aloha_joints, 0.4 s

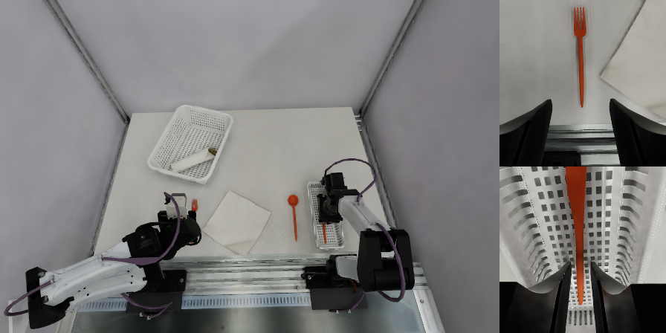R joints 1 76 35 -36 1 5, 200 -303 20, 22 -2 -97, -7 -100 0, 19. L joints -63 46 39 -58 -40 -53, 152 200 132, 71 0 -70, -1 -100 -1, 60. Camera -120 -27 983, 51 0 -86, -2 -100 -2
[-1.099, 0.810, 0.673, -1.006, -0.700, -0.918, 0.71, 0.009, 1.331, 0.609, -0.636, 0.017, 0.084, 0.23]

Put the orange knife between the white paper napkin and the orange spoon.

[-1.099, 0.810, 0.673, -1.006, -0.700, -0.918, 0.71, 0.009, 1.321, 0.613, -0.649, 0.017, 0.084, 0.00]
